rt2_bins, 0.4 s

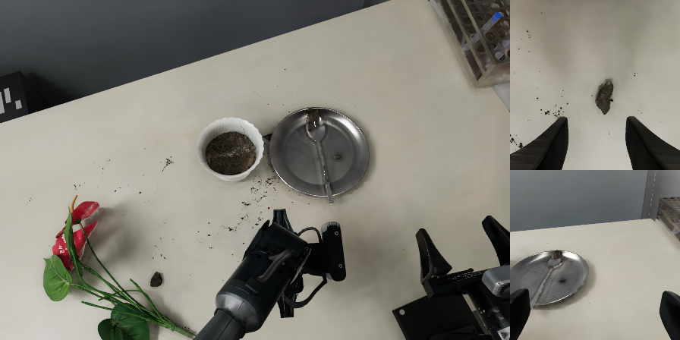R 177 -323 176, 96 -15 -25, -17 -98 -7, 100. L 242 -86 50, 5 -12 -99, -94 32 -8, 43. Camera 155 4 749, 36 -14 -92, -37 -93 0

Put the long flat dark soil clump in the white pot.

0 128 128 128 128 128 128 0 128 128 128 128 128 128 145
